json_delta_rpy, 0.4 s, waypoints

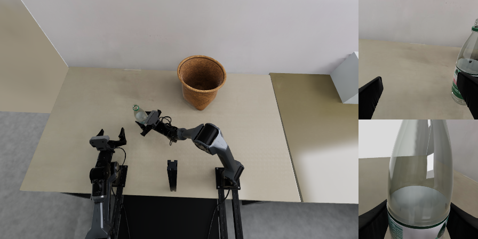R 285 175 137, 50 84 -21, 87 -50 8, 64. L 175 297 192, 98 3 -20, 6 -99 15, 100. Camera -197 -28 1050, 47 0 -89, 3 -100 2

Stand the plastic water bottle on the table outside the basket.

{"right": {"position": {"x": 1.3, "y": 22.1, "z": -22.0}, "rotation": {"roll": 9.8, "pitch": -0.7, "yaw": 0.0}, "grip": 0.58}}
